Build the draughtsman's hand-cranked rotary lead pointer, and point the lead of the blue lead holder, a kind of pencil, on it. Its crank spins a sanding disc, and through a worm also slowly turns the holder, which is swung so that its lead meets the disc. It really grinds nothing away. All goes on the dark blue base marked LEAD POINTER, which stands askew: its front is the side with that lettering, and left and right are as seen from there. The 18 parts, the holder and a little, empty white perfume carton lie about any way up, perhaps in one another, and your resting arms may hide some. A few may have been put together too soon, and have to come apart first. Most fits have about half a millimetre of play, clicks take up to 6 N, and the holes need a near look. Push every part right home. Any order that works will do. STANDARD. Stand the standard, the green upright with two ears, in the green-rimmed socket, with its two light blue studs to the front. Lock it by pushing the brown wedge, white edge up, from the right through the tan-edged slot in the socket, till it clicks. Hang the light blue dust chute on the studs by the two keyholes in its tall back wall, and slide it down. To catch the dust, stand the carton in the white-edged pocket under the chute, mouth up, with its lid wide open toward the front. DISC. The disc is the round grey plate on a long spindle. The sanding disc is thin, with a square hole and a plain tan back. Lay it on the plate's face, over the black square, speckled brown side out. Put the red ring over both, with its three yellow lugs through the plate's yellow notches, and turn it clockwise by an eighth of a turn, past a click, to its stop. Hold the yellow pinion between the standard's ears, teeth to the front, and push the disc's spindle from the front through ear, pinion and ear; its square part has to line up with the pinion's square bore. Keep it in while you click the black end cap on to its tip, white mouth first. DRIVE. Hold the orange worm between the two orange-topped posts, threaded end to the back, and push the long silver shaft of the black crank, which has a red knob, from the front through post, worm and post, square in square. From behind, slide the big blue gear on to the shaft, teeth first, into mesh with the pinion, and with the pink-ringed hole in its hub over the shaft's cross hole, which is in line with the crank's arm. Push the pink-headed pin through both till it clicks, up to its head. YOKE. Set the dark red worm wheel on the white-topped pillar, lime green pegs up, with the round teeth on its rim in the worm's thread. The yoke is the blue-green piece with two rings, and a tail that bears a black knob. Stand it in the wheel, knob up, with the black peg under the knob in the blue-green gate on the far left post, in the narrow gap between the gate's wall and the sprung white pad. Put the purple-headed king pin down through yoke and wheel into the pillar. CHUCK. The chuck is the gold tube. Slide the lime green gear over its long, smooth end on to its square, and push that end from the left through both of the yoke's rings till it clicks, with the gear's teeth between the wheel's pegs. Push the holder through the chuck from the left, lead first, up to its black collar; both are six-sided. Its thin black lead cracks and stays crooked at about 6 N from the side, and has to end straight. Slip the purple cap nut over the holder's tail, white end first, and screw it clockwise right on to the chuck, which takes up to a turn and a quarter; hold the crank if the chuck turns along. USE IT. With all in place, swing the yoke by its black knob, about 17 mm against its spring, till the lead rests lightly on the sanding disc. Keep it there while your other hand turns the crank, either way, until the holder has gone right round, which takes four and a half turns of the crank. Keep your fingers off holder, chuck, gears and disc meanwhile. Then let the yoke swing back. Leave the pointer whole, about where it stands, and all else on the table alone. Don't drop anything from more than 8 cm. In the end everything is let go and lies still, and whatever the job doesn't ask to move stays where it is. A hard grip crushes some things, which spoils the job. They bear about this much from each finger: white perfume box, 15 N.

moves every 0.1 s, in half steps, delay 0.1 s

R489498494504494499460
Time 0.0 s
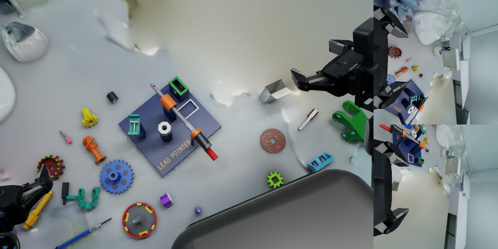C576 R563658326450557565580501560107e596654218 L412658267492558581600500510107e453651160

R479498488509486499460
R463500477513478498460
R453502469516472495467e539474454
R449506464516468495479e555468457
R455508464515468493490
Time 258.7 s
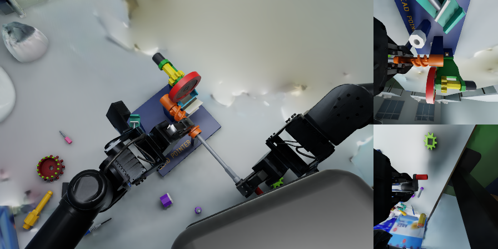C576 R532693256452578460441437449023e627607280 L499692295560563550547422541019e422643196

R495500509
R492500510
R495500509
R496500507
R495502509
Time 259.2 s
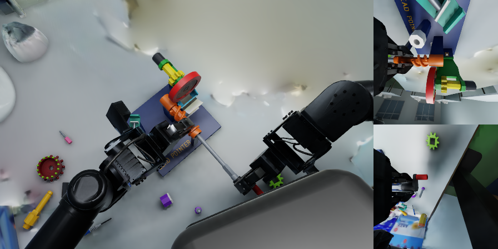C576 R530693257452578460441437449023e626607281 L499692295560563550547422541019e422643196

R492502510
R495500509
R495500509
R495500509
R492502510
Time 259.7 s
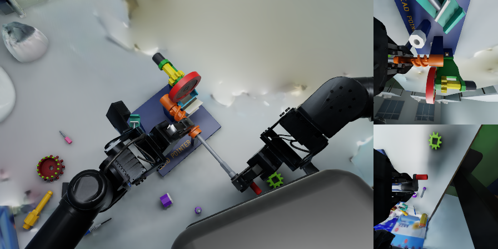C576 R529693259452578460441437449023e625608282 L499692295560563550547422541019e422643196

R496502507
R496500507
R495500509
R492500510
R495500509
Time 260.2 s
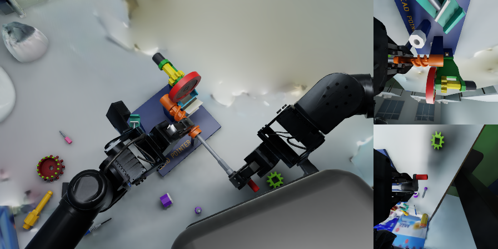C576 R527693261452578460441437449023e624608283 L499692295560563550547422541019e422643196

R496502507
R495502509
R492500510
R496500507
R496500507
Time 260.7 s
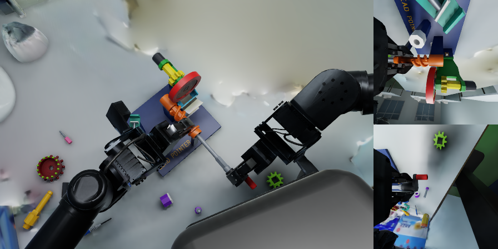C576 R526693262452578460441437449023e622609284 L499692295560563550547422541019e422643196

R495500509
R492502512
R495502509
R496500507
R496500507
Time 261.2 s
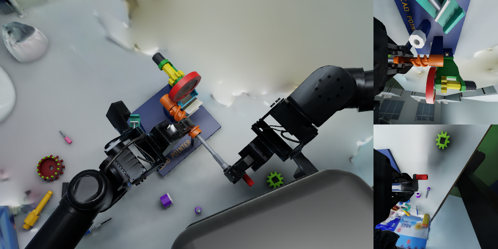C576 R525693264452578460441437449023e621609285 L499692295560563550547422541019e422643196

R494500511
R495500509
R495502509
R495502509
R492500510
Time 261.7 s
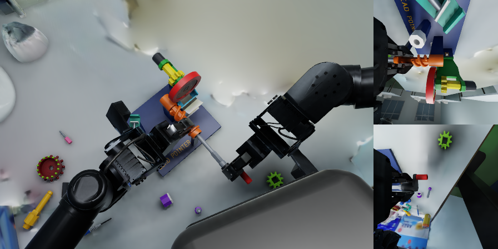C576 R523693266452578460441437449023e620610285 L499692295560563550547422541019e422643196

R496500507
R499500504
hold
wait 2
R498502506
R495502509
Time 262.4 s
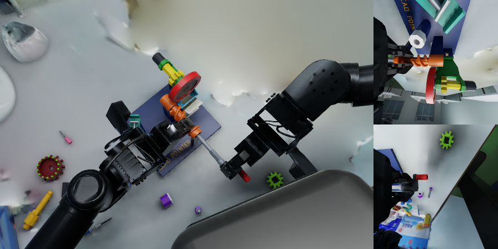C576 R522693267452578460441437449023e619610286 L499692295560563550547422541019e422643196

R492500510
R496500507
R496500507
R495500509
R492500510
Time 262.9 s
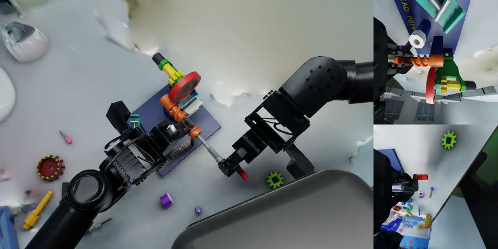C576 R521693268452578460441437449023e617610287 L499692295560563550547422541019e422643196

R495502509
R492502510
R492500512
R491500514
R492500512
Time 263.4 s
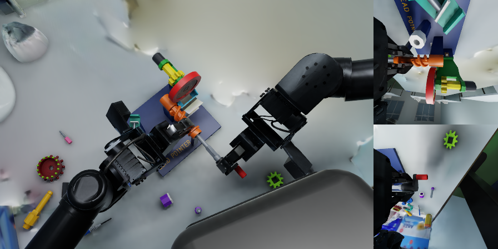C576 R520693269452578459441437449023e616611288 L499692295559563550548422541019e422643196

R492500512
R492500512
R491500514
R492500512
R492500512
